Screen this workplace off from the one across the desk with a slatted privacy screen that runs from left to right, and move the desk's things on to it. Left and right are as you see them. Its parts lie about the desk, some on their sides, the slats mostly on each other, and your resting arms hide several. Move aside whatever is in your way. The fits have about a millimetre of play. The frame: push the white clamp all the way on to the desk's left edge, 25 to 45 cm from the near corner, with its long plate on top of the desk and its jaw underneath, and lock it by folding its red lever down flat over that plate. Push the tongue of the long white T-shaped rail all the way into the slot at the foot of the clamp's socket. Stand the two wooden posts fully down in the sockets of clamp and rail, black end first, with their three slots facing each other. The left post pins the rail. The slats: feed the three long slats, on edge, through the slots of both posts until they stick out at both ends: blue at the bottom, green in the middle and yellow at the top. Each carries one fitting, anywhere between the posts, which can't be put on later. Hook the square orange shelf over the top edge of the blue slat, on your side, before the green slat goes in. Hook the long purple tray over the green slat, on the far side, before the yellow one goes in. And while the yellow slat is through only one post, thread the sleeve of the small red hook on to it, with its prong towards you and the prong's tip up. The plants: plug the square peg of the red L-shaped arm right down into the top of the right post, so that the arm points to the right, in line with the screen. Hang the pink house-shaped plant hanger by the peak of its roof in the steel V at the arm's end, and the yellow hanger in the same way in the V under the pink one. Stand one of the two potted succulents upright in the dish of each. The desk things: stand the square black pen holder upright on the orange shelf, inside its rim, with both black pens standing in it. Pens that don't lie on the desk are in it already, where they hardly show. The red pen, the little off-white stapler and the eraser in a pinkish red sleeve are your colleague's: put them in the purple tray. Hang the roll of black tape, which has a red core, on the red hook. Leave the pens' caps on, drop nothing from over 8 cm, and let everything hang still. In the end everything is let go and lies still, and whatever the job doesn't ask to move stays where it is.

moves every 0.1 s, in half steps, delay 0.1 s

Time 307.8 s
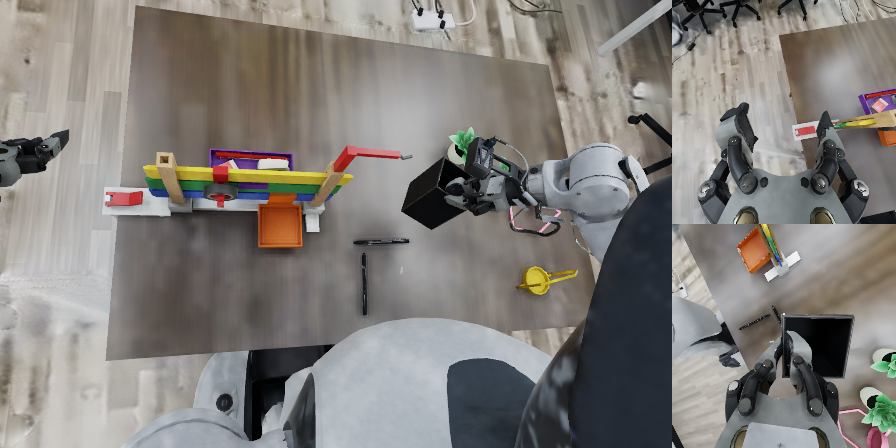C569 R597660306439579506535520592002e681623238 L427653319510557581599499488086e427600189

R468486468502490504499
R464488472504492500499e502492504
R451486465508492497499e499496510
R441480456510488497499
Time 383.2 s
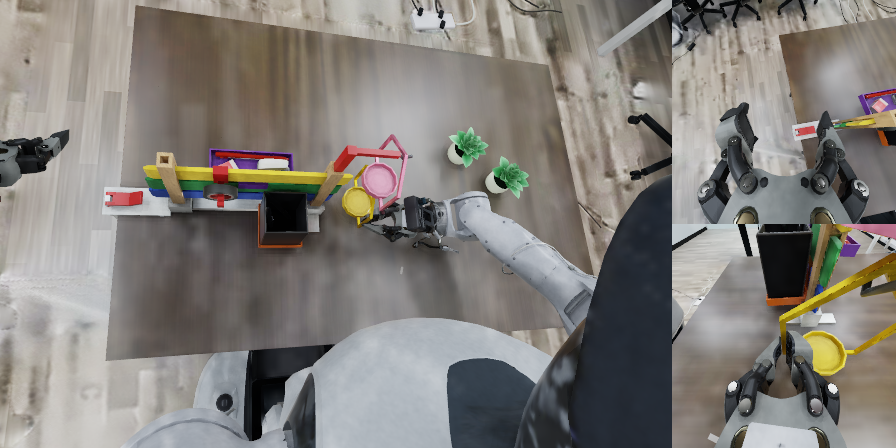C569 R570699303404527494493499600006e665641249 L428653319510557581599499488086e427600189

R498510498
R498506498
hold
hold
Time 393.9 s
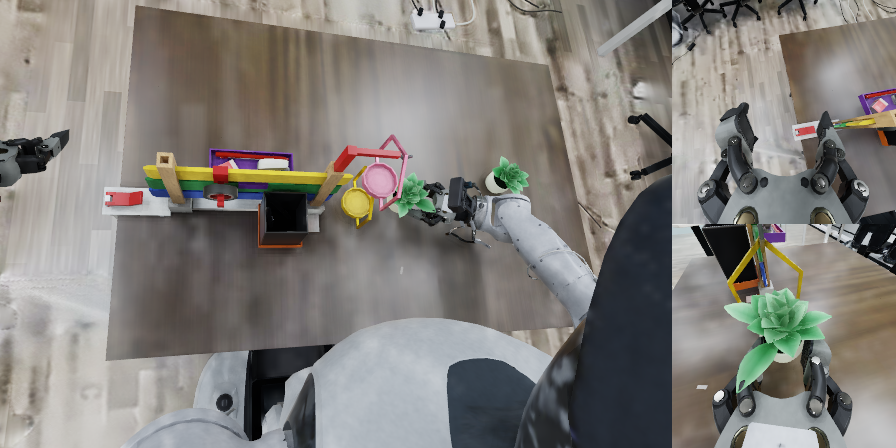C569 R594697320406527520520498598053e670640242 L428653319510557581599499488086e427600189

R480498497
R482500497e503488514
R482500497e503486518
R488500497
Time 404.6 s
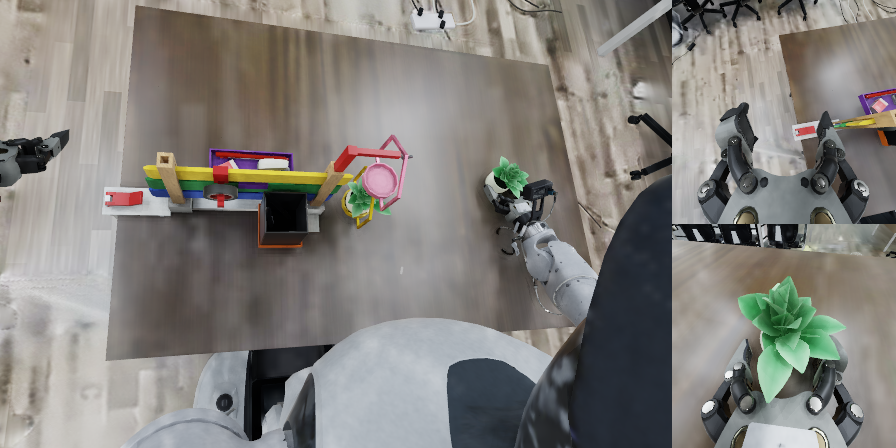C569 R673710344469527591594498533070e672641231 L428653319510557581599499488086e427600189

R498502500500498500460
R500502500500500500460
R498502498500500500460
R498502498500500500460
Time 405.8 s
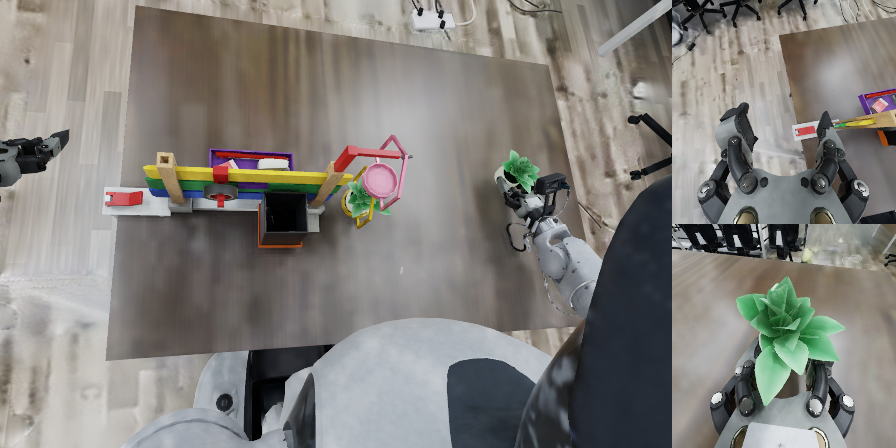C569 R673700344469527591594498533061e677634226 L428653319510557581599499488086e427600189

hold
hold
R473486492500490500490
R447474484500480500490
R434464481500476500490
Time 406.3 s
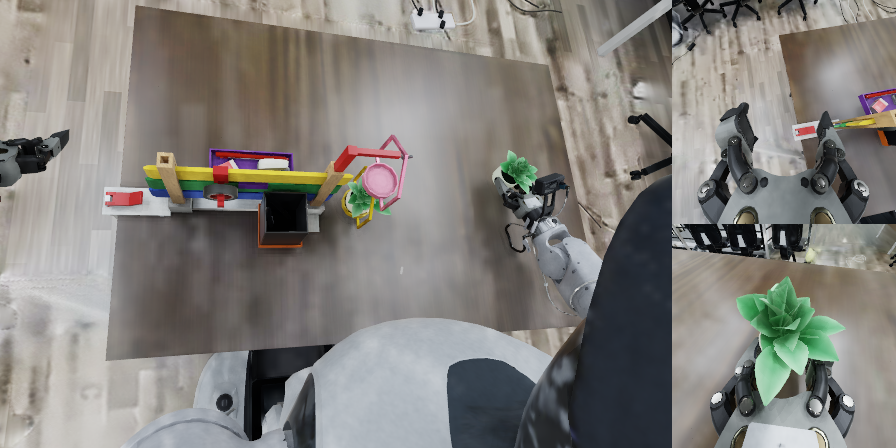C569 R666697342461527588591499541061e678632226 L428653319510557581599499488086e427600189

R463478489500486500490
R463478489500484500490
R449470484502480500490
R435462482502476500490e509482491
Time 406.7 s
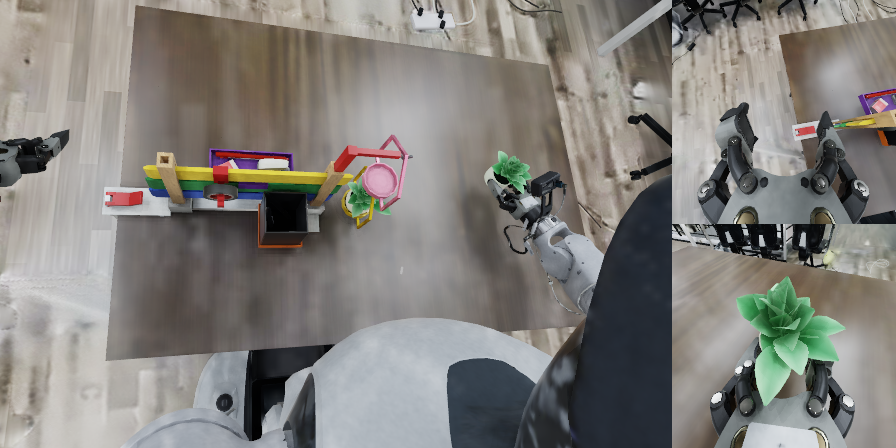C569 R658693340452526583586499551061e680629225 L428653319510557581599499488086e427600189

R461480487500484500490e503494492
R463478489500486500490
R449472484500480500490
R435462482502476500490
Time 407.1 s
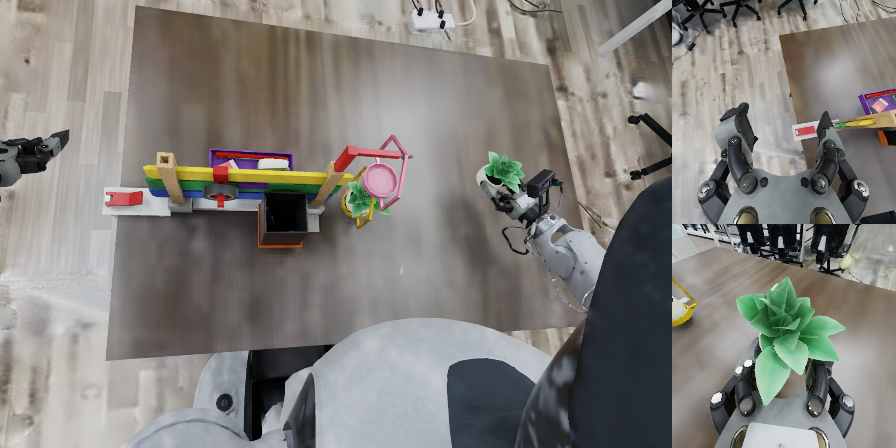C569 R647688336441527576579499562061e682626224 L428653319510557581599499488086e427600189

R463476491502486498490
R461478489500484500490
R447472484500480500490e502496498
R435464482500476500490e502498498
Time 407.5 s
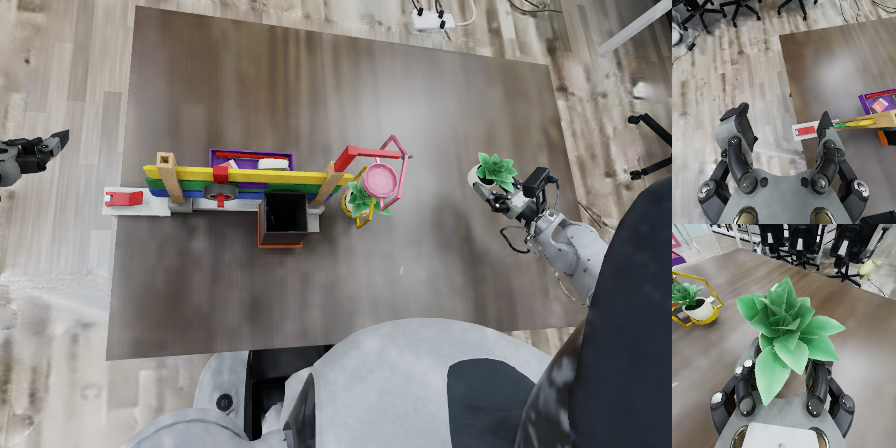C569 R638683333431527568570499572061e683624224 L428653319510557581599499488086e427600189

R461476491500486500490
R461478491502486500490
R447470486502480500490
R435462482500476500490
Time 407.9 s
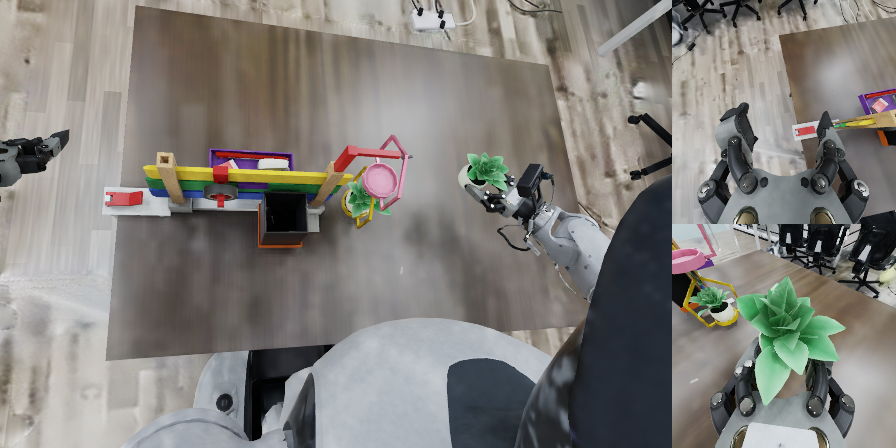C569 R626678330422527556558499581061e683623225 L428653319510557581599499488086e427600189

R461476491500486500490
R461474491502486502490
R447470484500480500490
R435462482502476500490
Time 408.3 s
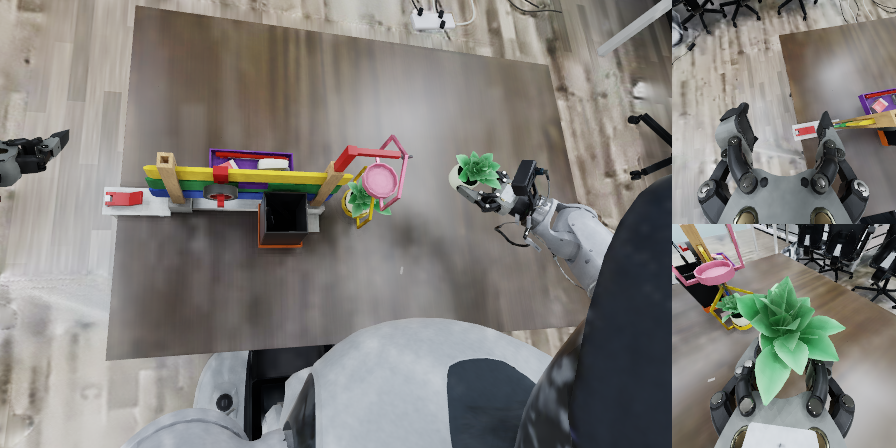C569 R617673327415528546547499588061e682624227 L428653319510557581599499488086e427600189

R435460482502476502490
R433462483502476502490
R433460485502476502490
R457472493502486502490
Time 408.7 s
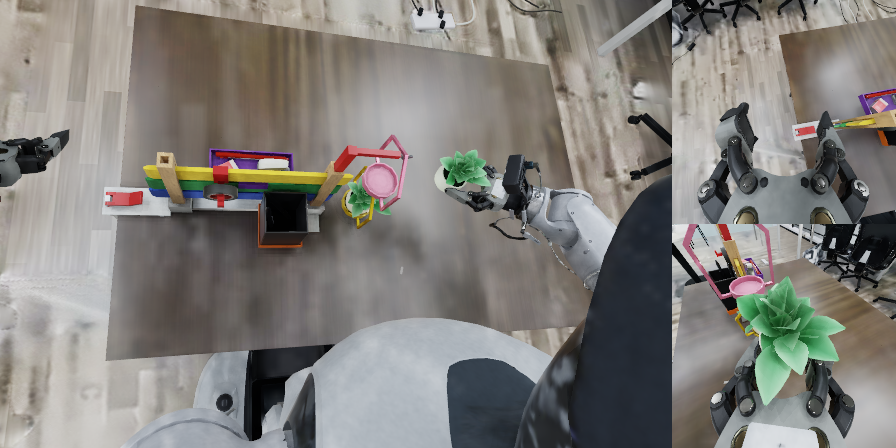C569 R605666323409527532532499595061e681626230 L428653319510557581599499488086e427600189

R459474493502486502490
R455476487500484502490
R451470487500484504490e496500524
R459476491500486502490e498494524
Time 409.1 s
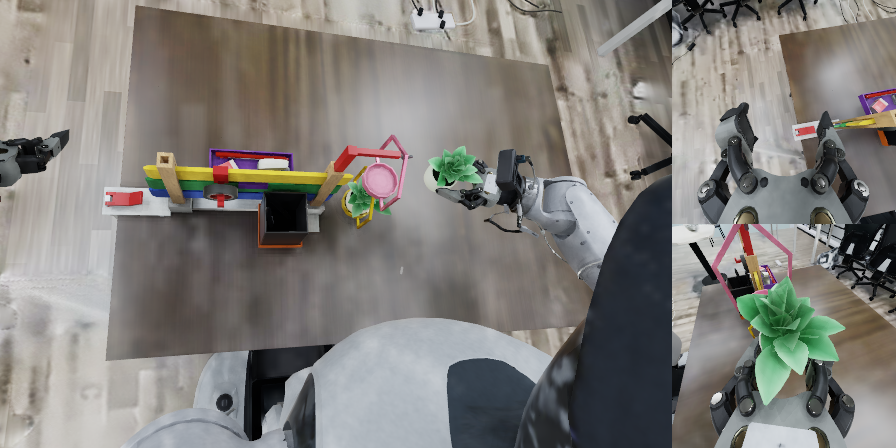C569 R597663321406526523524499597061e680627233 L428653319510557581599499488086e427600189

R471482492502490500490
R478488498
R476496498
R478498498
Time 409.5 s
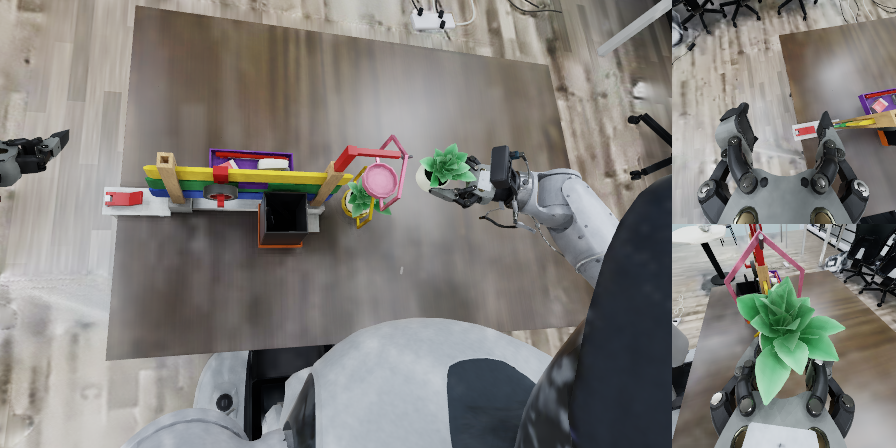C569 R592661320406527519520498598061e679627235 L428653319510557581599499488086e427600189

R480496497e501490512
R484496499e503488512
R486496499
R486496499
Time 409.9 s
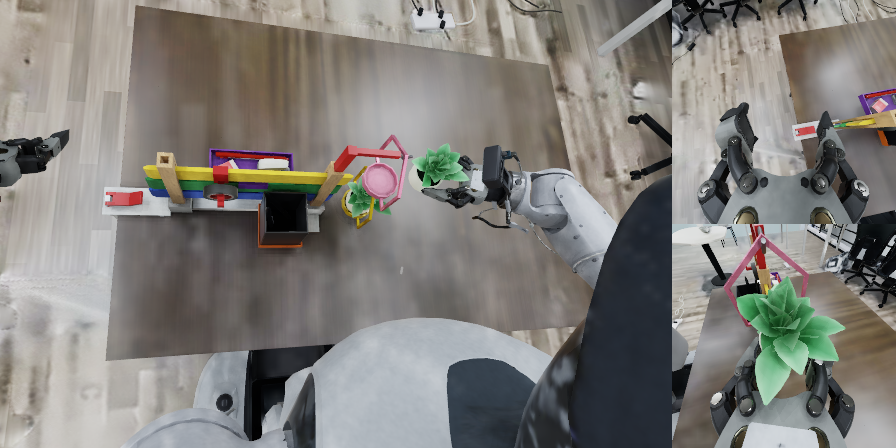C569 R589661320406527519520498598061e679627237 L428653319510557581599499488086e427600189

R488498499
R492498499
R496498500e502492506
Re502492506
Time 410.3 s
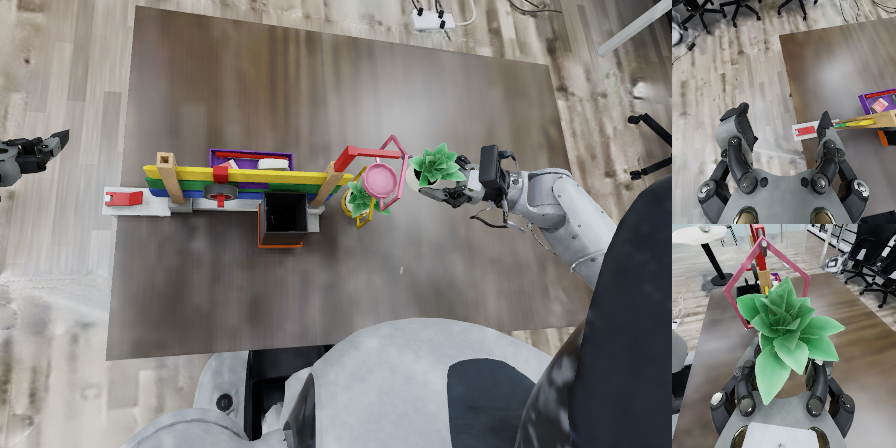C569 R587661320405526519519499598061e679626237 L428653319510557581599499488086e427600189

hold
R502496500
hold
hold
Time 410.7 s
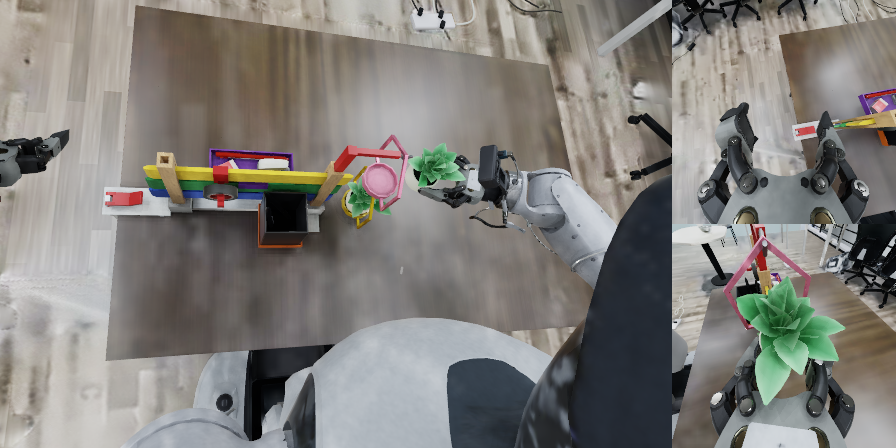C569 R588661320405527519519498598061e679626237 L428653319510557581599499488086e427600189

hold
hold
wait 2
R484498499
R468498498
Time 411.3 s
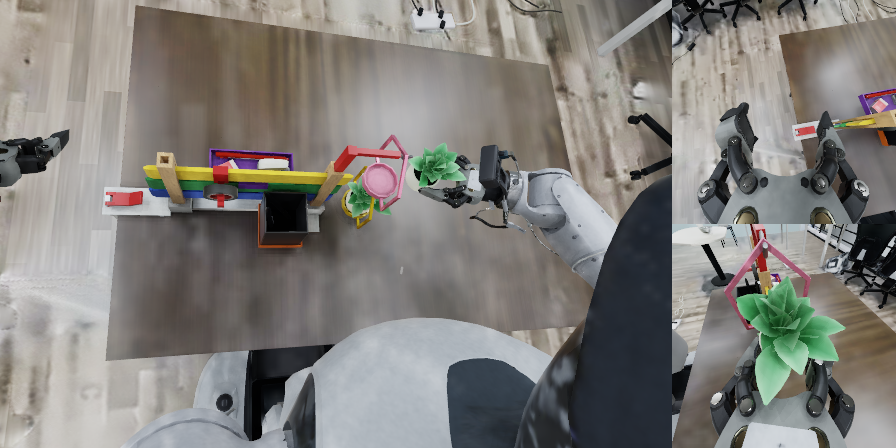C569 R586660320406526520520498598061e679627238 L428653319510557581599499488086e427600189

R450498495
R441498494
R460496495
R466496496
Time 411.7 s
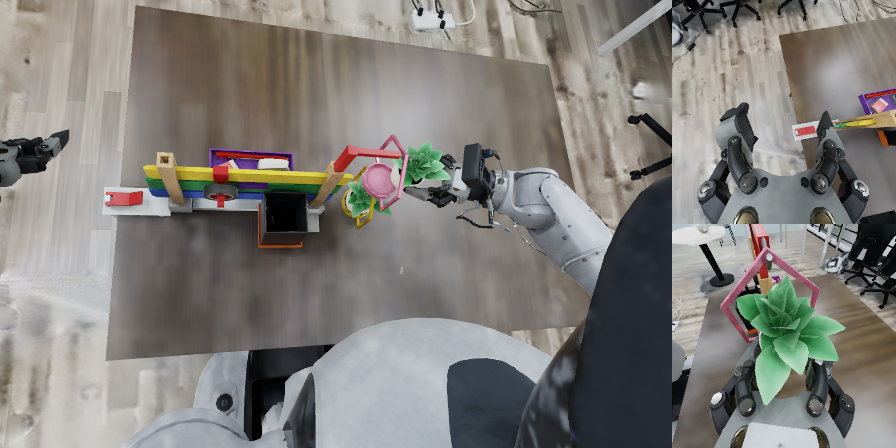C569 R578660319406526519520499598061e677630240 L428653319510557581599499488086e427600189

R466498500
R462496495
R474498498
R480502497
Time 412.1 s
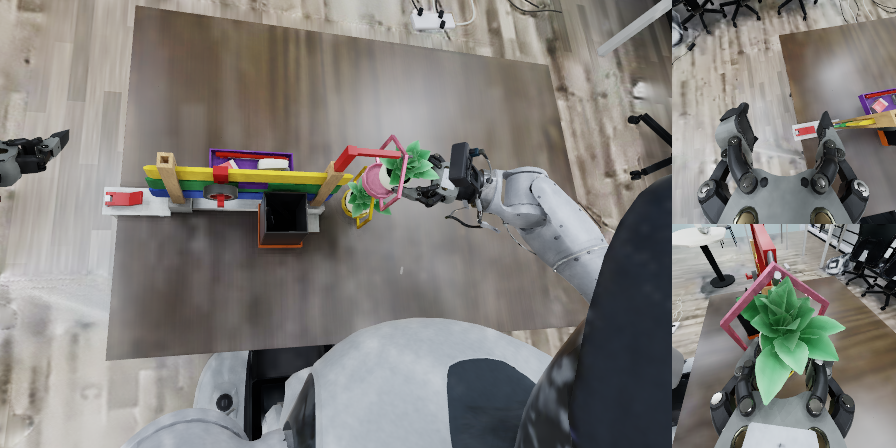C569 R572660319405526519520499598061e675632241 L428653319510557581599499488086e427600189

R482504499
R482504497
R482504499
R488502499
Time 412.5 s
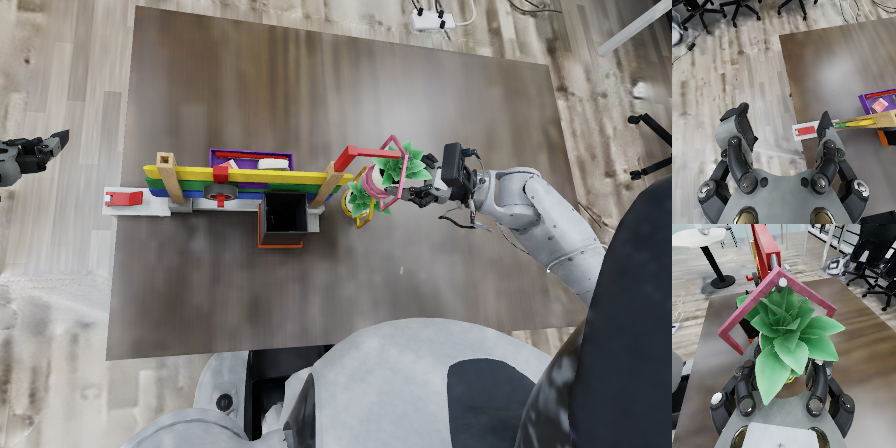C569 R569661319405526519520499598061e674633242 L428653319510557581599499488086e427600189

R494506500
R496512500e499496508
R498514500e499496508
R500510502
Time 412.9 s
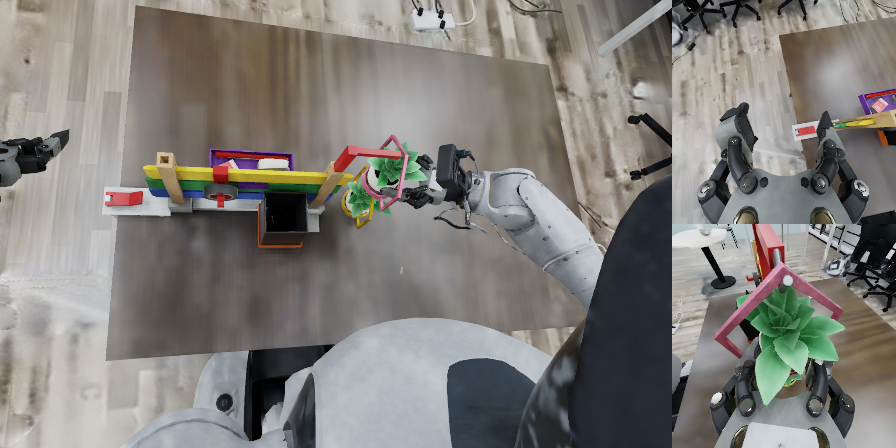C569 R568662318405525519519499598061e674633243 L428653319510557581599499488086e427600189

R502506504
R502504502
R502504500
R502504500
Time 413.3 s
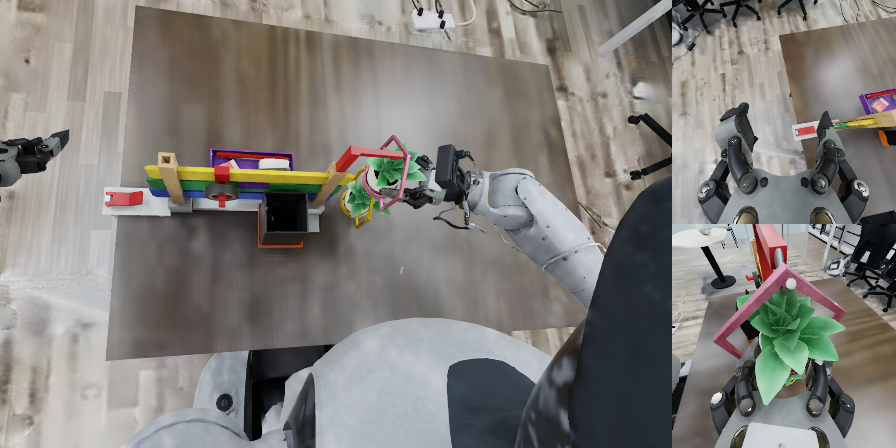C569 R568663318405526519519498598061e674633243 L428653319510557581599499488086e427600189

R502504502
R502504500
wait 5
R500502502500500498514
hold
hold
R500502500500498500492
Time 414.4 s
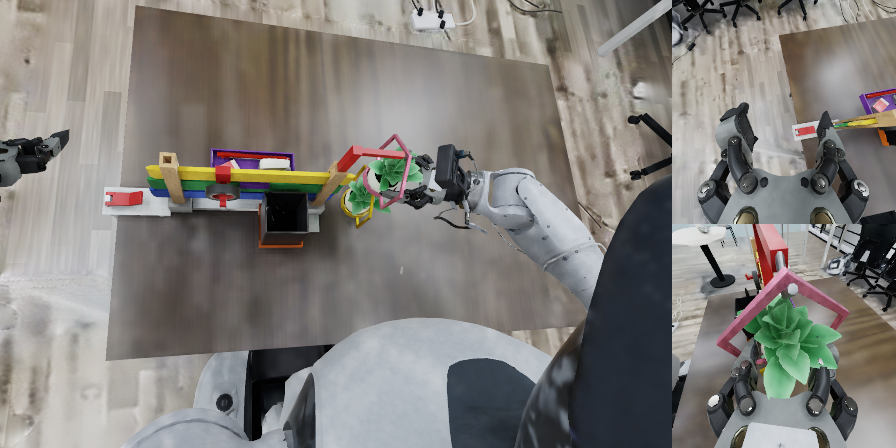C569 R568663319405526519519498598073e674633243 L428653319510557581599499488086e427600189

R500502500500500500490
R500502500500500500493
hold
hold
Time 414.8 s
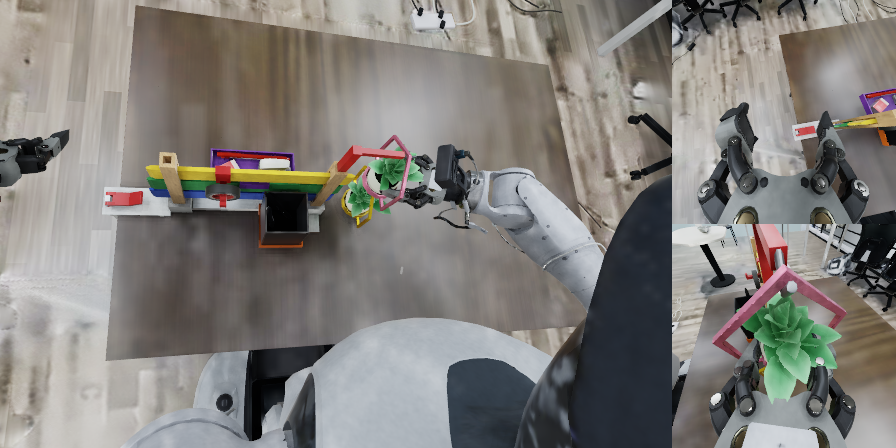C569 R568663319405526519519498598064e674633243 L428653319510557581599499488086e427600189

hold
hold
R500500500500500500511
R500500500500500500511
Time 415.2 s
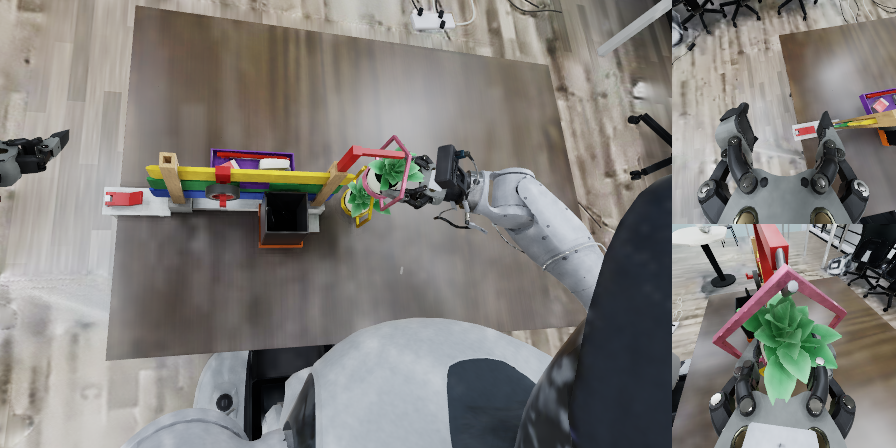C569 R568663318405526519519498598067e674633243 L428653319510557581599499488086e427600189

R500500500500500500507
hold
hold
hold
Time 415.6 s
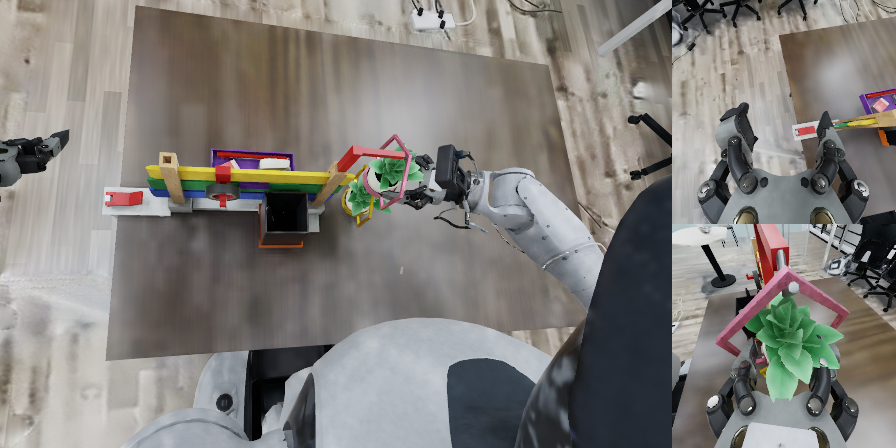C569 R568663318405526519519498598074e674633243 L428653319510557581599499488086e427600189

hold
hold
hold
hold
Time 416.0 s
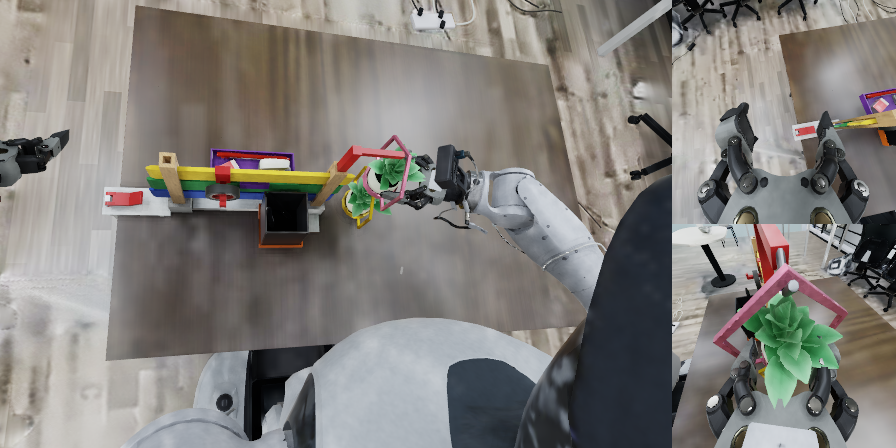C569 R568663318405526519519498598074e674633243 L428653319510557581599499488086e427600189

hold
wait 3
R514496497
R530492494
R545486491
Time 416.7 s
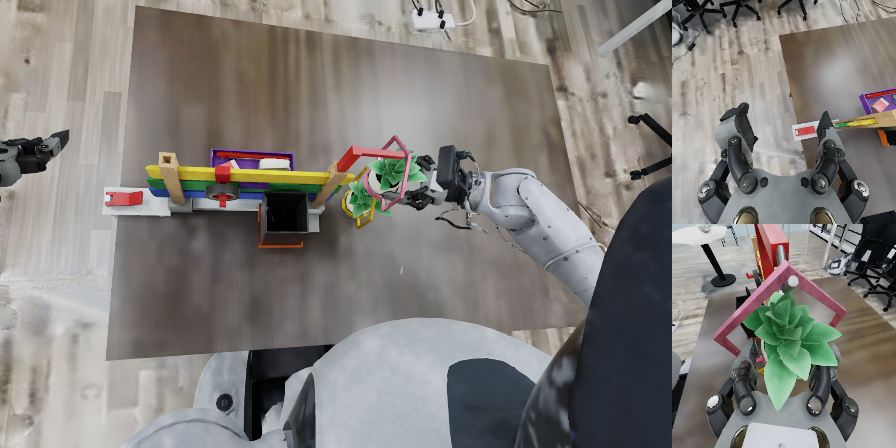C569 R571663318405526519519498598074e675631242 L428653319510557581599499488086e427600189

R553482490
R560488500500500500526
R563492512500500500526
R570494521500502500516
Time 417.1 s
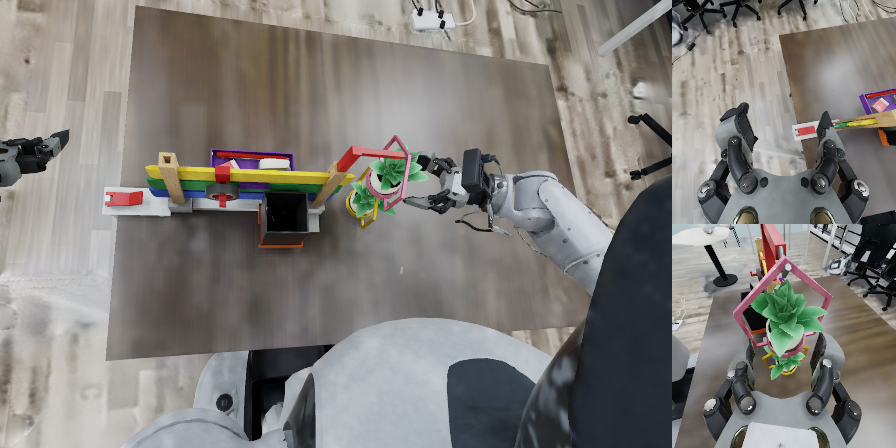C569 R584660318405526518518499598098e679625238 L428653319510557581599499488086e427600189

R568494521
R558494520
R533496512
R527494510
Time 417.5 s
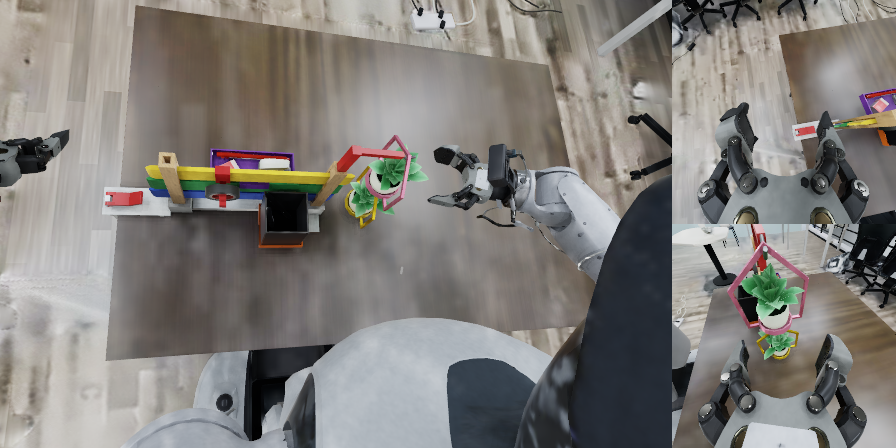C569 R593660321405526518519499598099e681623238 L428653319510557581599499488086e427600189

R527494508
R529494510
R523494508
R521494507
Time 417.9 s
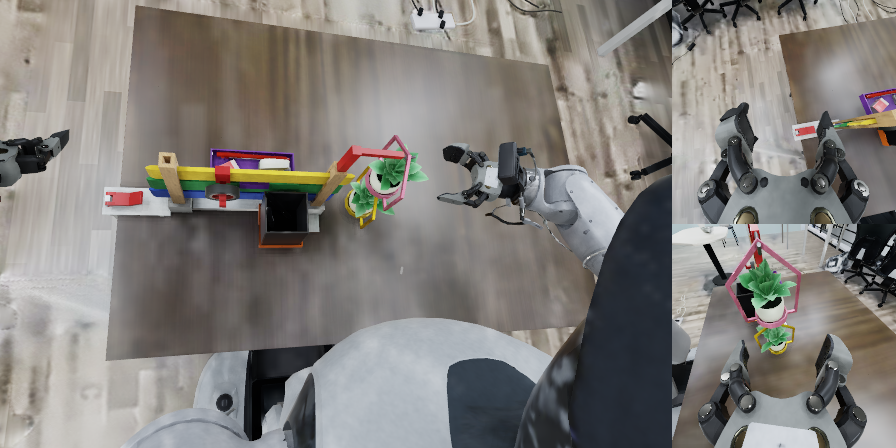C569 R598660322405526518519499598099e681622237 L428653319510557581599499488086e427600189

R517494507
R515494507
R514494505e504482506
R514494505e506480506
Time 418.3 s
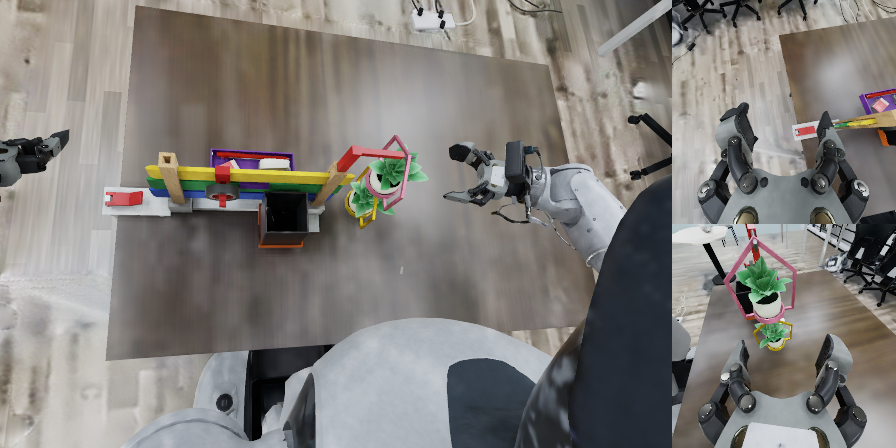C569 R601659323405526519519499598099e681621238 L428653319510557581599499488086e427600189

R512496505
R506496504
hold
hold
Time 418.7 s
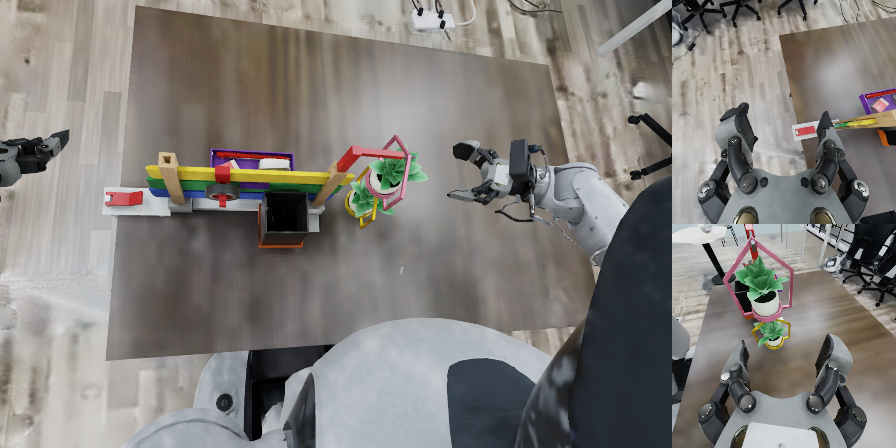C569 R602659323405526519519498598099e682620238 L428653319510557581599499488086e427600189

hold
hold
hold
hold
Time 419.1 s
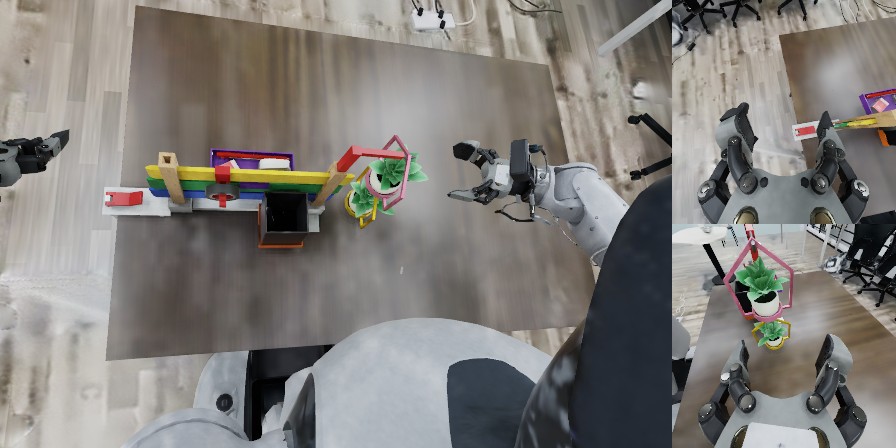C569 R602659323405526519519499598099e682620238 L428653319510557581599499488086e427600189

hold
hold
hold
hold
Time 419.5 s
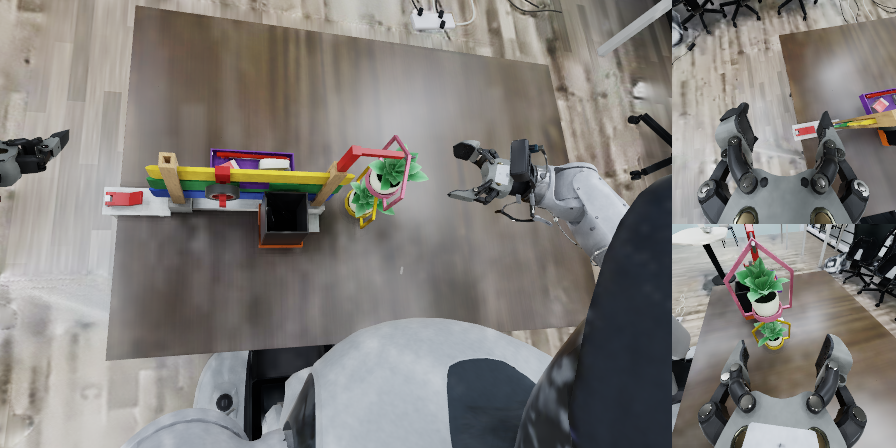C569 R602659323405526519519498598099e682619238 L428653319510557581599499488086e427600189

hold
hold
hold
hold
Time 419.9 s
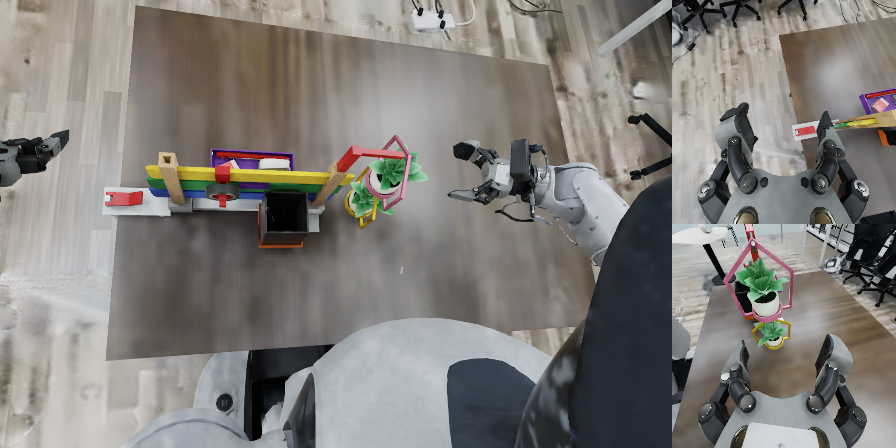C569 R602659323405526519519498598099e682619238 L428653319510557581599499488086e427600189

done
